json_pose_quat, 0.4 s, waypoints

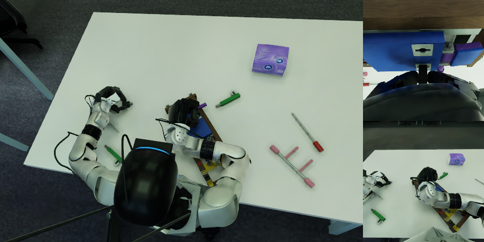R 322 -14 87, 41 -52 -75, 80 60 1, 11, tips -27 77 126, -26 96 121, -56 44 53. L 366 294 12, 19 -56 -81, 95 30 1, 22, tips 23 68 122, 28 102 123, 53 40 49. Camera -98 -164 902, 42 21 -88, 20 -97 -14
{"right": {"position": [0.322, -0.014, 0.087], "rotation": [0.318, 0.418, 0.837, -0.152], "gripper": 0.011, "thumb": [-0.027, 0.077, 0.126], "index": [-0.026, 0.096, 0.121], "middle": [-0.056, 0.044, 0.053]}, "left": {"position": [0.366, 0.294, 0.012], "rotation": [0.252, 0.565, 0.766, -0.178], "gripper": 0.022, "thumb": [0.023, 0.068, 0.122], "index": [0.028, 0.102, 0.123], "middle": [0.053, 0.040, 0.049]}}

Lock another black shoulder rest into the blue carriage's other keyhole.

{"right": {"rotation": [0.317, 0.420, 0.837, -0.149], "gripper": 0.027, "index": [-0.027, 0.096, 0.121]}, "left": {"position": [0.365, 0.294, 0.010], "rotation": [0.249, 0.563, 0.766, -0.184], "gripper": 0.000}}
